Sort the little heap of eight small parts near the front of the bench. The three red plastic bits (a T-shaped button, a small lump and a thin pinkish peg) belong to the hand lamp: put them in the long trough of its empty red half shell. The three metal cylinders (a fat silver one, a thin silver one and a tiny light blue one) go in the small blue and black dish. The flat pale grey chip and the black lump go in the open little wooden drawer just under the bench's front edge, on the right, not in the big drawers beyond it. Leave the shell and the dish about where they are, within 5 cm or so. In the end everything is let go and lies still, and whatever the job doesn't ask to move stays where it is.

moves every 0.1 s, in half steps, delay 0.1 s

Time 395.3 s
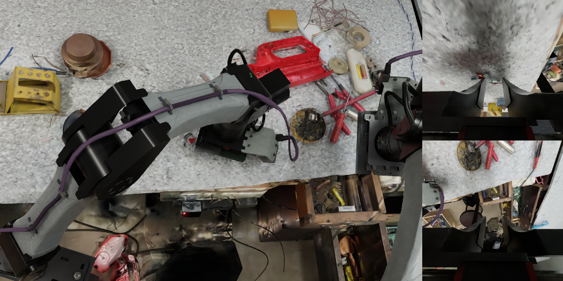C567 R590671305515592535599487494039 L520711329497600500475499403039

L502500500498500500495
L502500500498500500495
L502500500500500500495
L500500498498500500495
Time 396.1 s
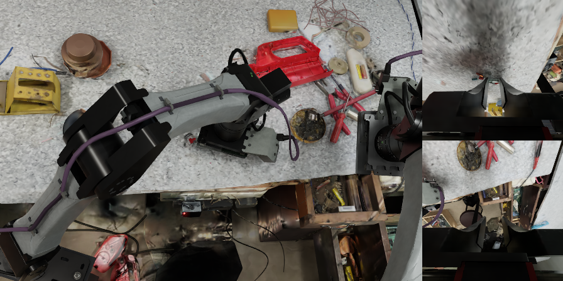C567 R590671305515592535599487494039 L521711329498600500475499403027

L500500498500500500495
L498500499500500500495
L498480499498500500508
L497462497497500503500
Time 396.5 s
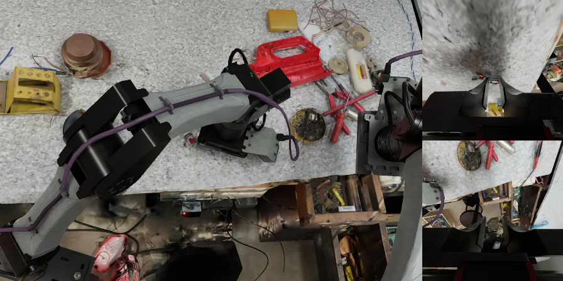C567 R590671305515592535599487494039 L521711329498600500474499403026

L495444497495500505500
L489434490494500508500
L477440483490500511500
L472448478489500513500
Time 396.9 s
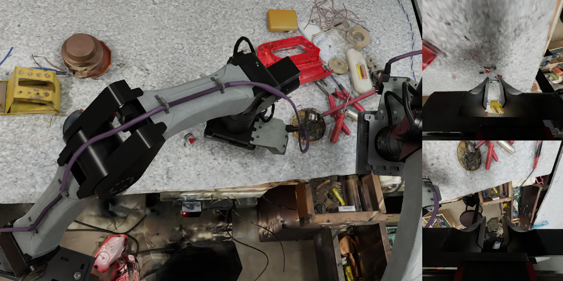C567 R590671305515592535599487494039 L524703332501600502474502403026

L472472478491500513500
L477490481492500510500
L477504483492500508500
L480504484494500508500
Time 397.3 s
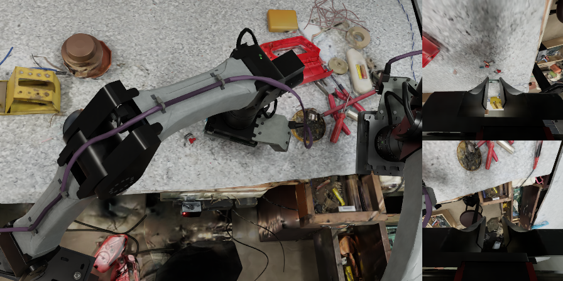C567 R590671305515592535599487494039 L523699331499600501474501403026

L480504484494500508500
L479504482494500508500
L480504484494500508500
L480504484494500508500
L480504484494500508500
L480504484494500508500
L480504484494500508500
L482502486494500508500
L485498489495500505500
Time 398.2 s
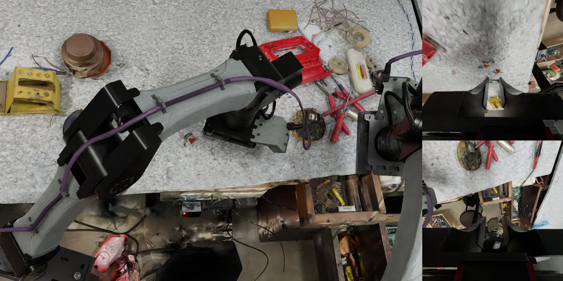C567 R590671305515592535599487494039 L522700330498600500474499403026

L490498492
L492498494
L494498493
L495496495
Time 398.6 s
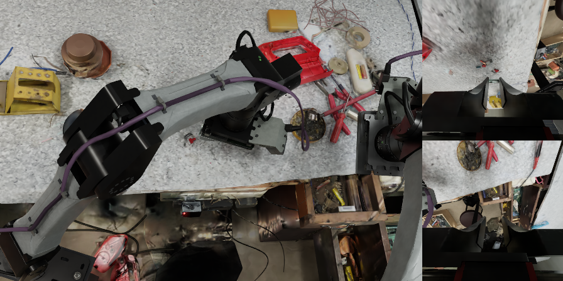C567 R590671305515592535599487494039 L521700330496600499474498403026

L495496495
L495496495
L495496495
L495496495
L495496495
L497496495
L497496495
L500496498
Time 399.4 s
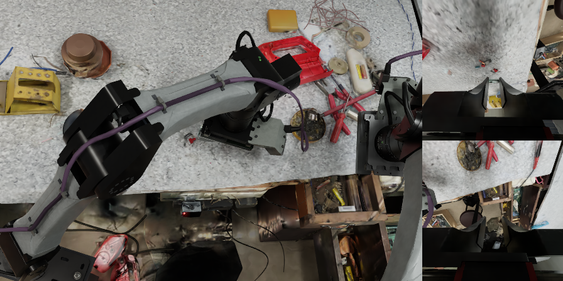C567 R590671305515592535599487494039 L521700329496600498474497403026

L498496499
L500494500
L500494500
L500494500
L500494500
L500494500
L502494500
L502494500
L478482503501482498500
L454472507503464495500
L430464509505456495500
L422448519512452489500
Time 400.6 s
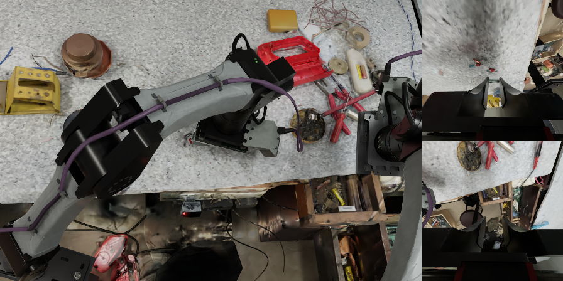C567 R590671305515592535599487494039 L515702328492599494480493402026

L428442524517456484500
L434448526518458483500
L437460528518460483500
L435468528519460485500
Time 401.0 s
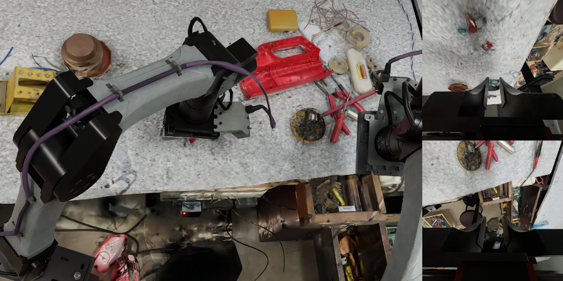C567 R590671305515592535599487494039 L500697328493600494501494400026

L457474527517468485500
L458476529518470487500
L452480530518468487500
L432484527518464489500
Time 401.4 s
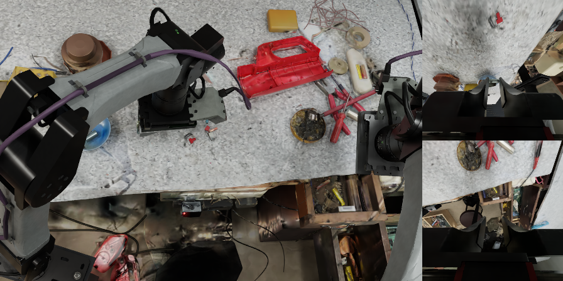C567 R590671305515592535599487494039 L488695329495600494516495401026

L453480528518472489500
L456480529518474489500
L452484530518472491500
L432488527517468494500
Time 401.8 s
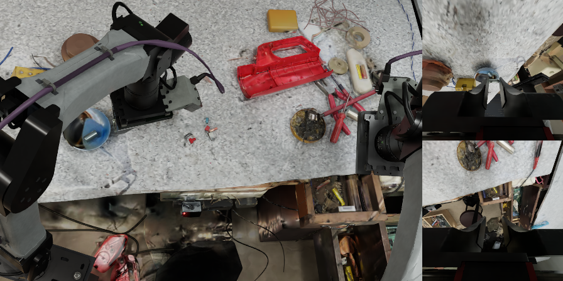C567 R590671305515592535599487494039 L477695329496600494530496405026

L449486527519474493500
L452492530521470493500
L452500530521468493500
L456504529519468493500
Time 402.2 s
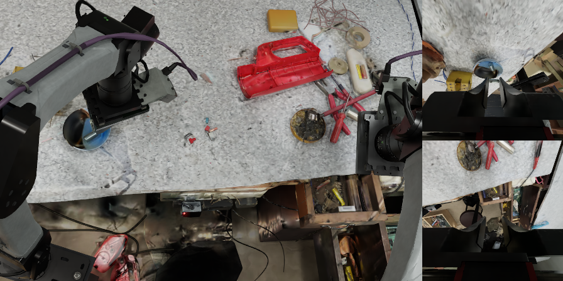C567 R590671305515592535599487494039 L467696329497600494543496410026

L466514531517466496500
L489520530516472496500
L497524528514474499500
L497526528512474499500
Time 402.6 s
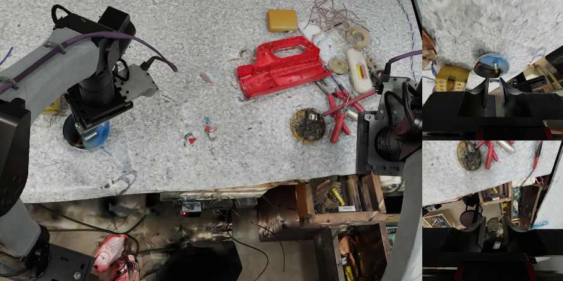C567 R590671305515592535599487494039 L460700329497600494554496416026

L497526528510476500500
L498526525510482500500
L502524524510488500500
L502522524510490500500
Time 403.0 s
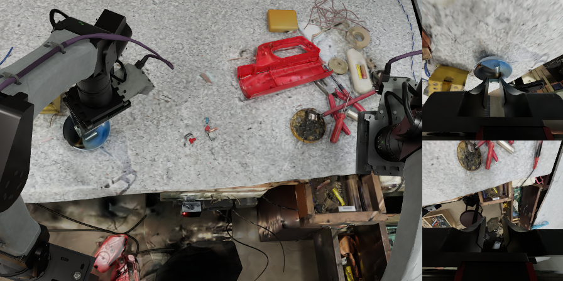C567 R590671305515592535599487494039 L459703329497600493561496420026

L502520526510492500500
L506516525510498498500
L512512522510502498500
L510508522510502498514
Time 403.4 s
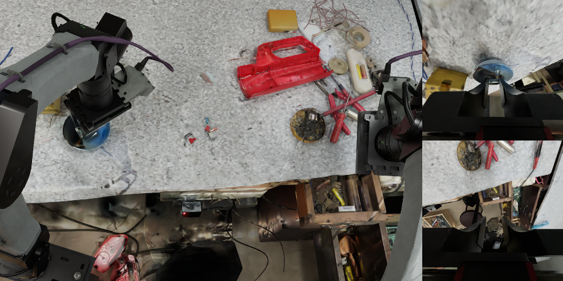C567 R590671305515592535599487494039 L460705330497600493561496421026

L510506522510502498509
L507506521510500498505
L507506521510500498500
L507506521510500498500
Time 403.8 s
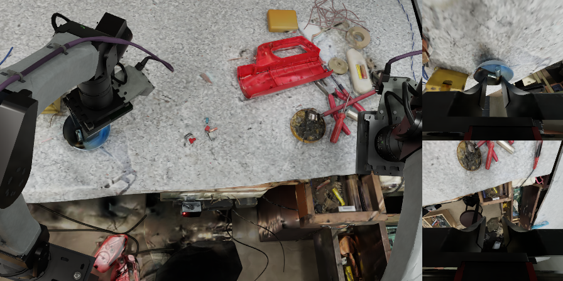C567 R590671305515592535599487494039 L460705330498600494561497421035

L507504521510500498500
L507504521510500498500
L506504517508500498500
L504502516506500499500
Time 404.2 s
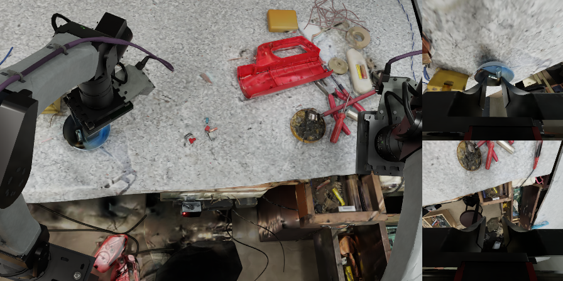C567 R590671305515592535599487494039 L460706331498600495561497421035

L503502514506500499500
L503502514506500499500
L503502514
L503502514
L503502514
L503502512
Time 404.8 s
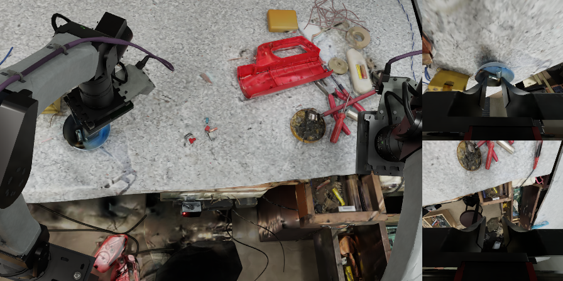C567 R590671305515592535599487494039 L460706331498600496561498421035

L502502510
L501502506
hold
hold
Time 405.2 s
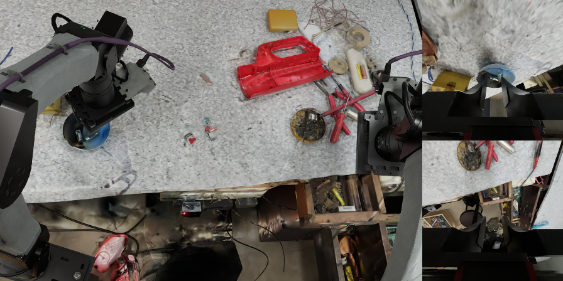C567 R590671305515592535599487494039 L461706332499600498561499421035

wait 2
L502458501504496499500
L507416502508494498500
L537414507504482499487
L564420509500470500487
L570444499494468501491
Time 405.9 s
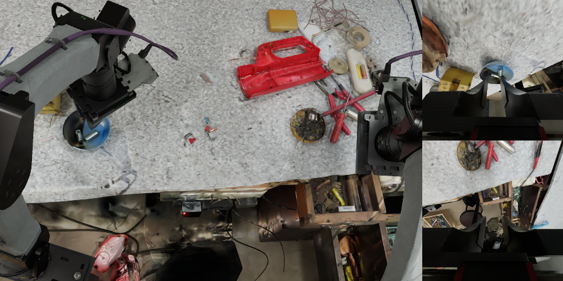C567 R590671305515592535599487494039 L464699335500600501563500422027

L569472489488464503500
L569488487486460503500
L579486493490456502500
L558482494494466501500
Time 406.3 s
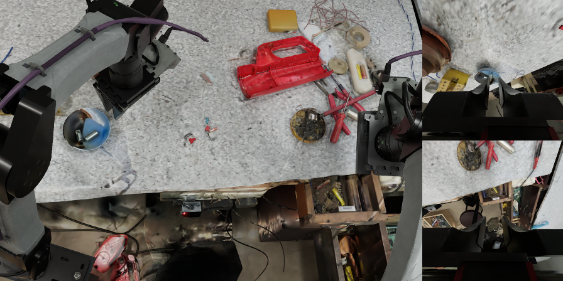C567 R590671305515592535599487494039 L476696338500600500573500431022

L561482495496466501500
L563482497494462501500
L581484505496460501500
L561486497496468501500
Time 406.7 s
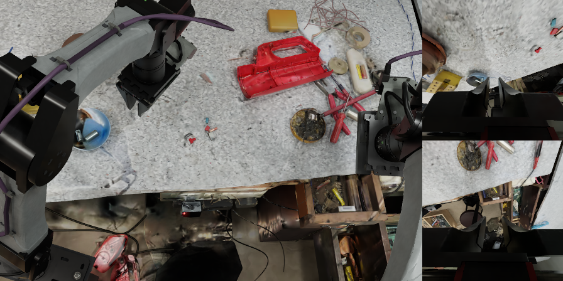C567 R590671305515592535599487494039 L487696340501600500582500442022

L558486494494468501500
L561484495494464501500
L580484505496460501500
L589488503496458501500
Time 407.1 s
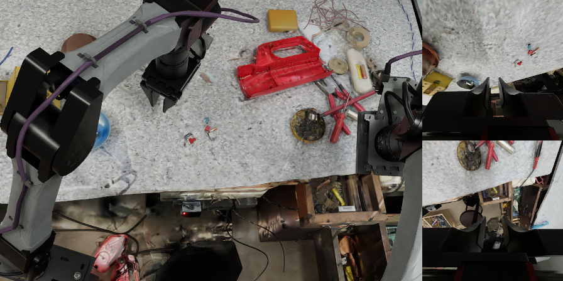C567 R590671305515592535599487494039 L498695342502600501589499454022

L586490499495456503500
L576490498495456503500
L567500498495452503500
L557508496495450505500
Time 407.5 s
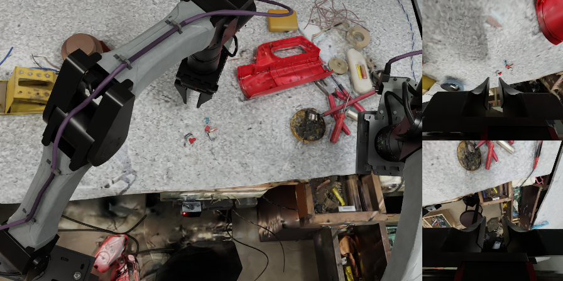C567 R590671305515592535599487494039 L514696345504600503595497469022

L537508493495458505500
L528506495500456500500
L522500497505452495500
L515506501507462494500
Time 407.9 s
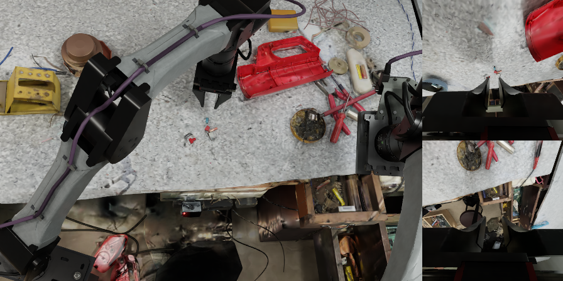C567 R590671305515592535599487494039 L521699345504600502599497488022

L513508503509474494500
L515486509513486493500
L515476511513492493500
L515474509511496493500
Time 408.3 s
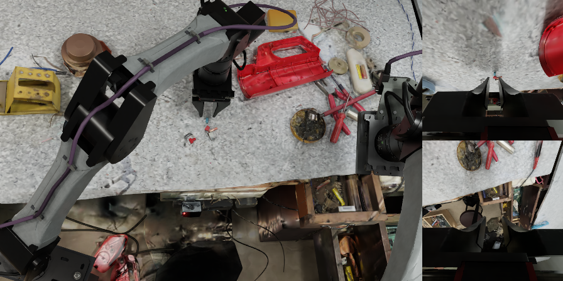C567 R590671305515592535599487494039 L521706344502600500600498500022

L510478506507498494500
L509484502505498497500
L506488499503500497500
L505494497502500500500
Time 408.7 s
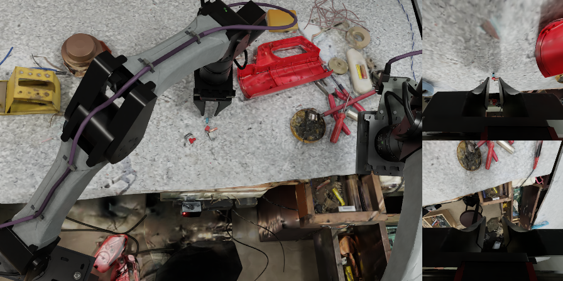C567 R590671305515592535599487494039 L522706344503600501600497500022

L505496497
L506494499
L506492499
L506492499
L506492499
L506492499
L506492499
L504492499
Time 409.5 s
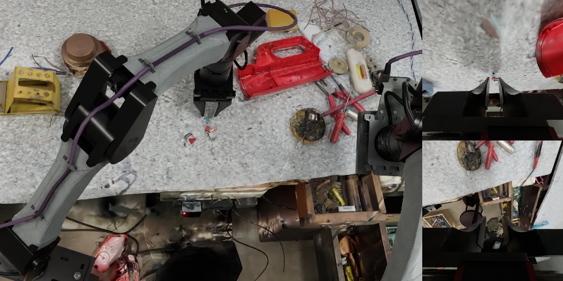C567 R590671305515592535599487494039 L522706344503600501600497499022

L504492499
L502494501
L500494502
L500494502
L500494502
L500494502
L496506501498498500500
L494518499495498503500
L493528498493498506500
L491538496492498508500
L488546495490498509500
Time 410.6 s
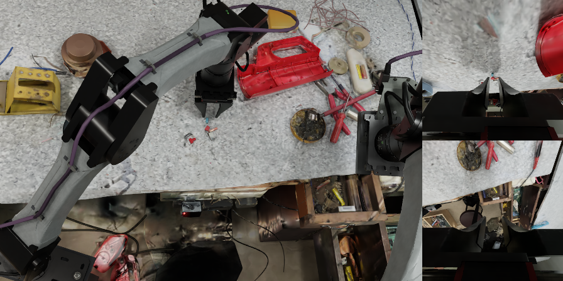C567 R590671305515592535599487494039 L522707343502600501600498499022

L488548495490498509500
L491526498493498506495
L494508501499498502495
L496502501498498500495
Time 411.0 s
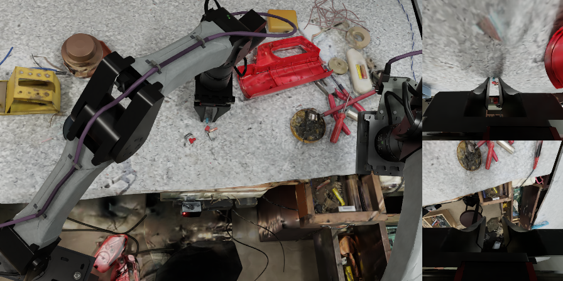C567 R590671305515592535599487494039 L521711343500600498600500499019

L496502501498498500495
L496502501498498500495
L496502501498498500495
L496502501498498500495
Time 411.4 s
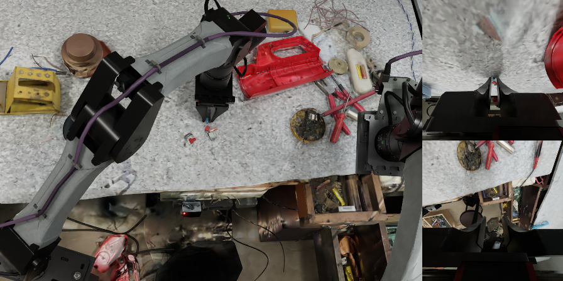C567 R590671305515592535599487494039 L521711343500600498600500499012

L496502501499498502495
L496502501500498502495
L498502500500498502495
hold
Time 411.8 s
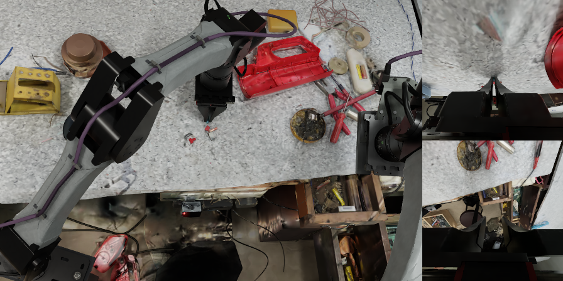C567 R590671305515592535599487494039 L521711343500600498600500499005

hold
L496502501
L496484499499500502508
L493466498
L495446497
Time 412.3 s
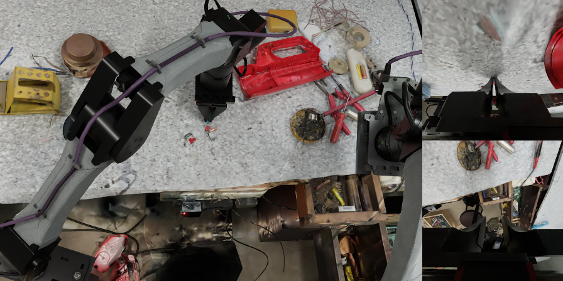C567 R590671305515592535599487494039 L522710343500600498600500500005

L492432494
L489432490
L485440487493500506500
L485464487493500506500
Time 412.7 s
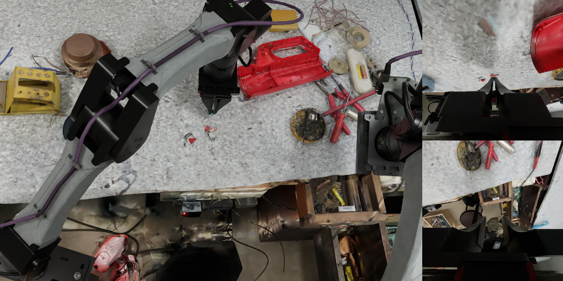C567 R590671305515592535599487494039 L523702344502600500600498500005

L486488487493500506500
L486508487493500506500
L487508489493500506500
L487508489493500506500
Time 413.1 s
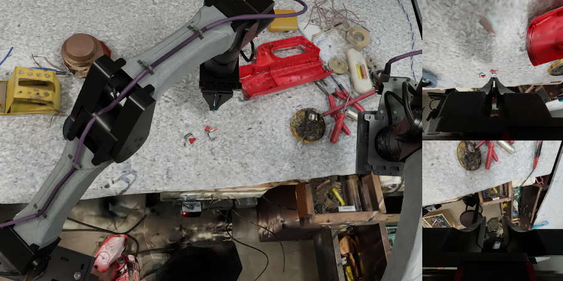C567 R590671305515592535599487494039 L523699344502600500600498500005

L489506490495500505500
L489506490495500505500
L489506488495500505500
L489506490495500505500
L489506490495500505500
L492504492495500503500
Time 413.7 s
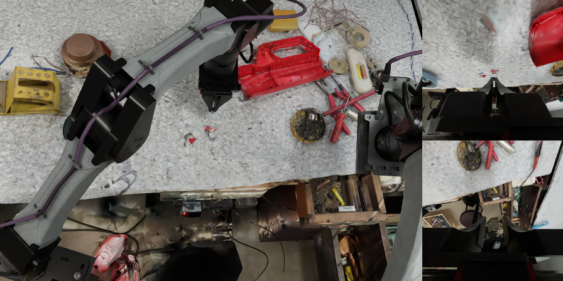C567 R590671305515592535599487494039 L522699344501600500600499500005

L492502492495500503500
L492502492
L492502492495500505500
L492502492
L492504492
L492502492
L490502492
L490502492
L492502492
L464480495500508500500
L433456496503516497500
L410452493505520497500
L409438506512522491500
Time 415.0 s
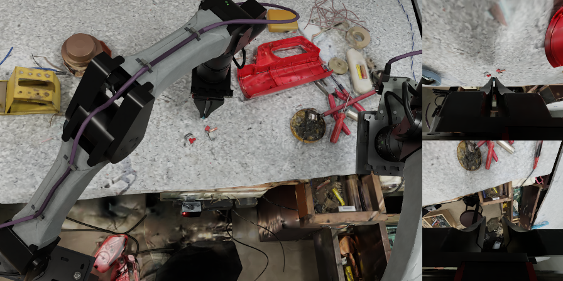C567 R590671305515592535599487494039 L516701341497600495600503497005

L415444507516524488500
L442462506512522491500
L443478502511524493500
L436484501509524494500
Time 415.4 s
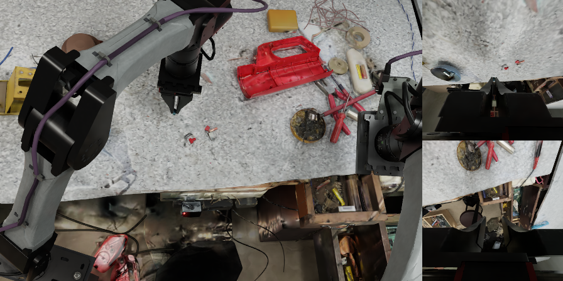C567 R590671305515592535599487494039 L503695340499600497599500490005

L417484496509526496500
L433474504511520493500
L434474506513522493500
L431478503511524495500
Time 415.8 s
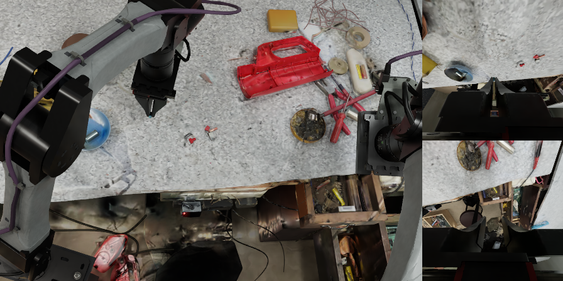C567 R590671305515592535599487494039 L491695338499600497598500482005

L416484494510526498500
L432484498509522496500
L432486500511524495500
L428492501512526497500
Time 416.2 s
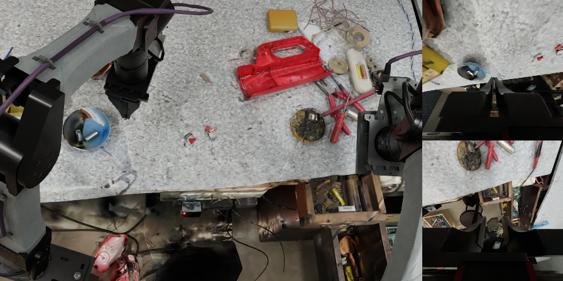C567 R590671305515592535599487494039 L479695336499600497597500475005

L417498496510526498500
L436494501510522498500
L452506508510526498500
L465516509510530498500
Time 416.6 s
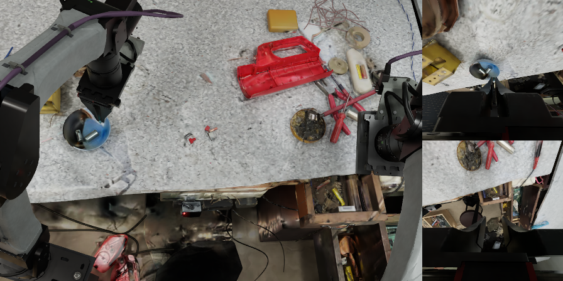C567 R590671305515592535599487494039 L468697334500600497595500468005

L468522506510528498500
L475520508508520498500
L487514514508514498500
L495512514508510498500
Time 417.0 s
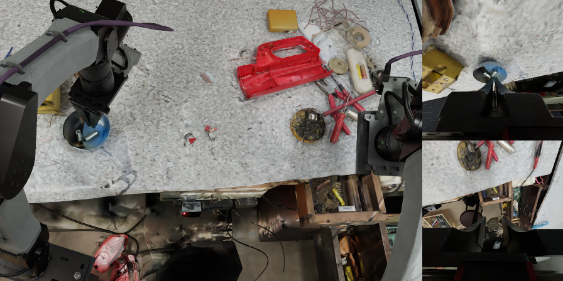C567 R590671305515592535599487494039 L463702333499600497591499458005

L496514509504508501500
L495516505502506501500
L495518503500506502500
L496520501
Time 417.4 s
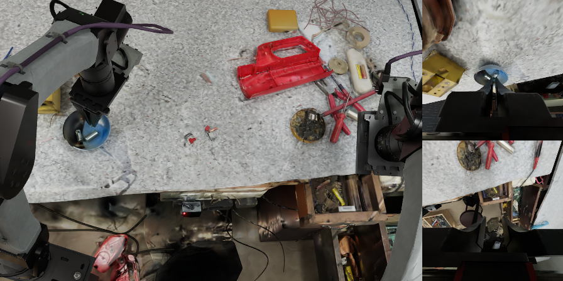C567 R590671305515592535599487494039 L464703334500600499590499456005

L500518498496506501500
L503514497496508501500
L504510499498508500514
L500508500500506500510
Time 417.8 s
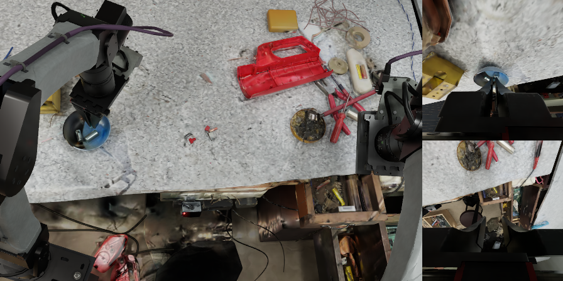C567 R590671305515592535599487494039 L464705334500600498590499456007

L500506500500506500506
L500506500500506502500
L500506498499506502500
L500506498499506502500
